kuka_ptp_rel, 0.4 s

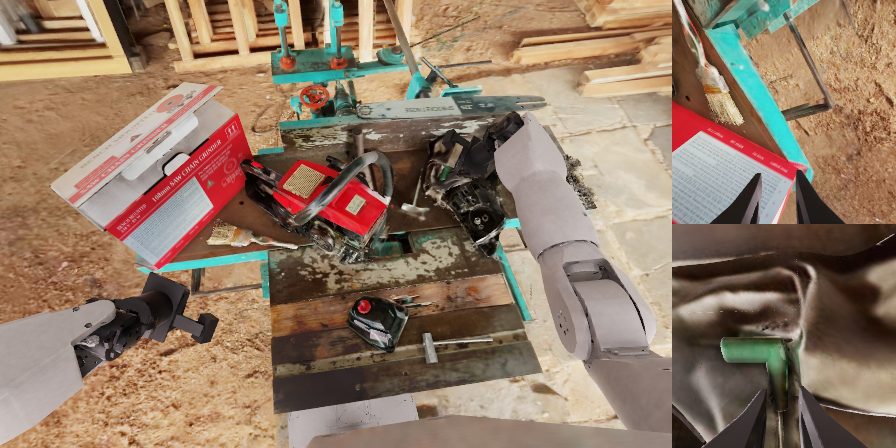R joints -28 -18 2 55 50 -18 72, 698 -363 32, 23 26 -94, 84 -53 6, 20. L joints 39 85 -82 -127 -29 24 35, 390 327 154, 46 -9 -88, -76 48 -44, 21. Torso joints -38. Base. Head -8 61. Camera 168 54 788, 47 -6 -88, -13 -99 0

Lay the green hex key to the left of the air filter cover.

R: PTP_REL {A1 -0.28, A2 0.20, A3 0.00, A4 -1.42, A5 -0.10, A6 0.75, A7 -0.97}
R: GRIP(19.4)
L: GRIP(22.2)
